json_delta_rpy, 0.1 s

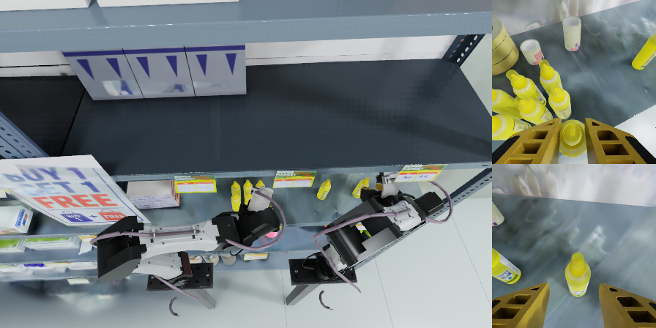R 233 -412 123, 85 16 -51, 17 -99 -2, 42. L 180 -42 143, 74 -35 -57, -42 -91 1, 19. Camera -183 16 984, 52 -1 -85, -4 -100 -1

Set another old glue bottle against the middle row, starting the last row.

{"left": {"position": {"x": -1.1, "y": 15.7, "z": -3.2}, "rotation": {"roll": 0.1, "pitch": -0.2, "yaw": 1.8}, "grip": 0.06}}
